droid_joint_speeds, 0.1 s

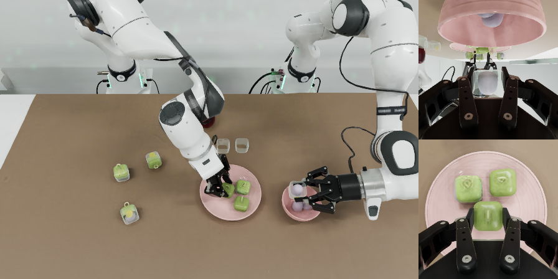R joints 14 33 19 -99 16 150 -54, 624 20 51, 14 45 -88, 94 -33 -2, 45. L joints 6 39 -8 -86 -60 98 -56, 670 224 110, -10 -91 -40, 99 -11 0, 44. Camera 1042 -65 880, -59 3 -81, 3 100 2

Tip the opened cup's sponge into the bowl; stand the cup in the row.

[0.01, 0.02, 0.00, 0.00, -0.01, 0.03, 0.00, 0.78, 0.03, 0.06, 0.00, 0.08, -0.04, -0.01, -0.02, 0.77]
